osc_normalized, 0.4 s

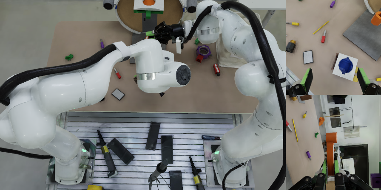R 515 11 213, -8 99 -15, 12 16 98, 14. L 320 36 202, 50 41 -76, 65 -76 1, 87. Camera -245 18 1165, 42 2 -91, 2 -100 -1

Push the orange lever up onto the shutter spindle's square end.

[0.232, -0.195, 0.060, 0.034, -0.018, -0.264, 1.00, -0.152, -0.095, -0.111, 0.132, -0.222, -0.135, -0.99]
